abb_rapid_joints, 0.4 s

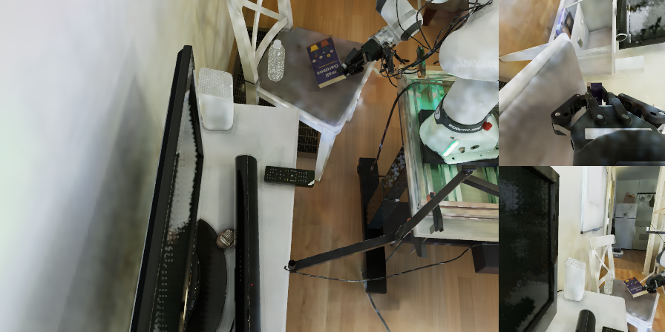R joints -95 84 12 -80 44 109 -63, 236 -407 -48, 77 52 -37, 37 12 92, 27. Camera 520 712 1296, 3 -46 -89, -100 -7 1
MoveAbsJ [-94.6,84.2,11.6,-80.4,44.1,109.3,-63.4], vmax, fine, tool0;
g_MoveTo 26.8;

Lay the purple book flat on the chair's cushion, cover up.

MoveAbsJ [-93.5,90.4,10.8,-72.8,43.4,109.1,-61.5], vmax, fine, tool0;
g_MoveTo 4.4;
